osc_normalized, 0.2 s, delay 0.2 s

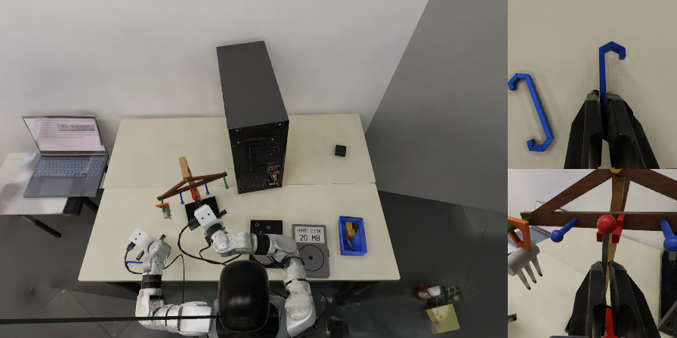R 331 160 278, 84 53 -10, 54 -84 9, 4. L 279 400 46, 35 61 -71, 87 -50 0, 4. Camera -83 -37 1147, 53 2 -85, -1 -100 -3

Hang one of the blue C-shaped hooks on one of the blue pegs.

[0.029, 0.008, -0.001, -0.002, -0.003, -0.004, 1.00, 0.000, 0.000, 0.000, 0.000, 0.000, 0.000, 1.00]
